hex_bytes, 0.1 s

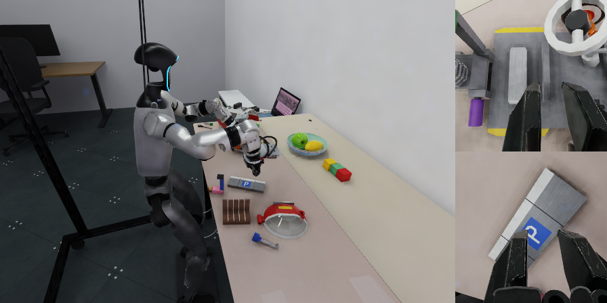R 102 503 671, 15 94 32, 32 26 -91, 23. L 89 531 978, 68 71 -17, -28 3 -96, 18. Camera 587, 0 53 85, 100 0 0

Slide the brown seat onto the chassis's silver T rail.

7D484E7F87D17D282EBA4800800800800800800C64
